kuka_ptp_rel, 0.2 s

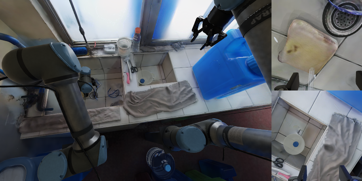R joints -85 -79 -91 -100 92 67, 418 -397 693, 0 0 -100, -88 -47 0, 55. L joints -81 -146 -111 -22 114 71, 500 355 75, -20 36 -91, -89 -45 2, 88. Camera 73 -1 1060, 36 -14 -92, -17 -98 8

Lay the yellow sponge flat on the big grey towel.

R: GRIP(54.6)
L: PTP_REL {A1 1.57, A2 -0.79, A3 -0.69, A4 4.55, A5 -3.32, A6 9.84}
